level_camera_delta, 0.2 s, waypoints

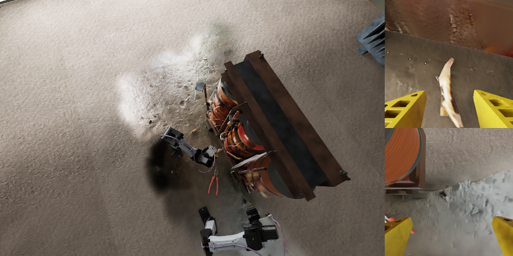R 398 1093 -225, 43 88 21, 44 1 -90, 94. L 182 1330 203, 71 59 37, 56 -15 -82, 55. Camera 1395, 1 96 29, 100 -1 0

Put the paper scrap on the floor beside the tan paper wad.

L516508500502496501501
